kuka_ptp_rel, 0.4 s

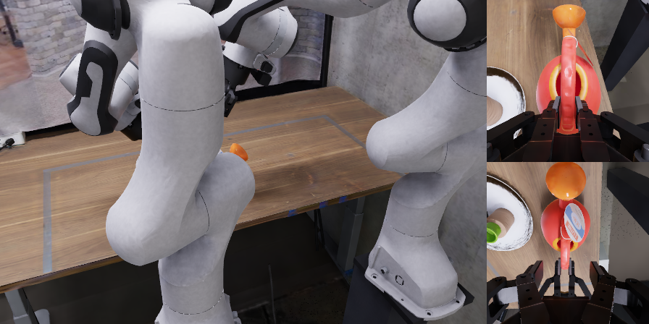R joints -20 -24 51 -141 52 130 51, 393 66 280, 6 42 -90, -99 16 0, 55. L joints 21 -4 -16 -144 -45 120 91, 413 169 179, -9 -62 -78, -99 16 -1, 15. Camera -528 386 760, 77 -34 -53, -40 -92 1

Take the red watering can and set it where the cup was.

R: PTP_REL {A1 -0.07, A2 -0.20, A3 -0.28, A4 0.06, A5 -0.08, A6 -0.41, A7 -0.08}
R: GRIP(54.8)
L: PTP_REL {A1 2.62, A2 5.01, A3 3.02, A4 6.68, A5 3.68, A6 -2.65, A7 0.18}
L: GRIP(0.2)
